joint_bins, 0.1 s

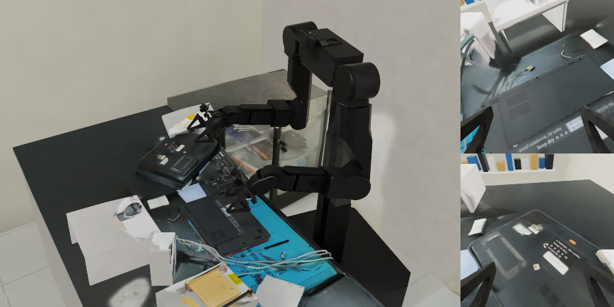R joints 3 5 -2 -104 -4 1 32, 449 -235 140, 93 -1 -36, 0 -100 2, 99. L joints 2 -12 -2 103 8 -12 -47, 457 214 133, 82 -15 -56, -27 -95 -14, 99. Camera 915 1483 1259, -28 -78 -56, -94 34 0

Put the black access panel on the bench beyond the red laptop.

128 128 128 128 128 128 128 253 138 121 122 122 136 115 115 253
